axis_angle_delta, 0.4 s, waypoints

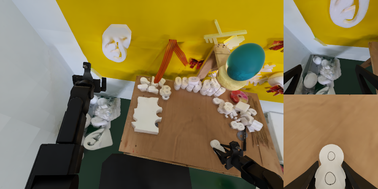R 306 -380 19, 67 32 -67, 43 -90 -1, 42. L 609 271 217, 84 8 -54, 0 -99 -15, 99. Base. Camera 219 25 735, 50 0 -87, 0 -100 0

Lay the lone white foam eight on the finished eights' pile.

right position: 0.2 0.5 0.6; rotation: 0.22 0.97 -0.06 1.1; gripper: 3.6
base: 0.0 0.0 0.0
